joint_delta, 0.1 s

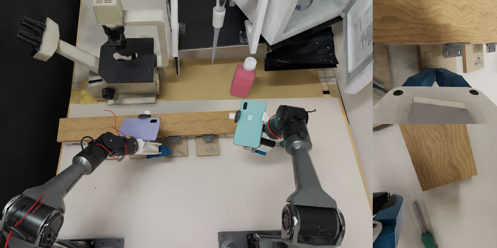R joints -7 92 -68 7 66 55, 312 -307 63, 11 9 -99, 95 -30 8, 4. L joints -22 100 -55 -55 31 156, 320 4 26, 24 -59 -77, -8 -80 59, 1. Camera 31 -43 973, 38 -2 -92, -4 -100 1

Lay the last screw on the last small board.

R546484538552462542498 L498501502513496501502
